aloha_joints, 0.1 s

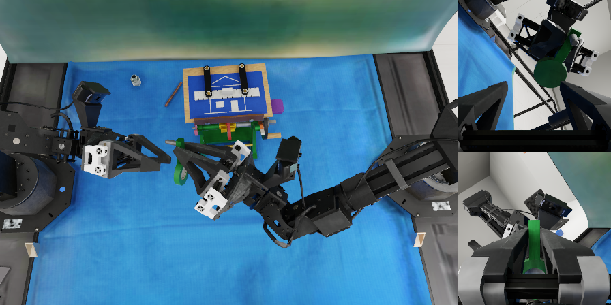R joints 20 19 20 55 -75 -4, -19 64 295, 55 79 28, 76 -32 -57, 12. L joints 13 -23 69 31 -53 -82, -14 121 241, -21 -98 3, -48 13 86, 58. Camera -207 3 771, 36 -1 -93, -3 -100 0
[0.224, -0.398, 1.197, 0.548, -0.924, -1.427, 0.86, 0.342, 0.328, 0.344, 0.951, -1.301, -0.071, 0.17]

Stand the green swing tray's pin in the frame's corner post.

[0.185, -0.465, 1.151, 0.505, -0.682, -1.299, 0.87, 0.342, 0.328, 0.344, 0.951, -1.301, -0.071, 0.00]
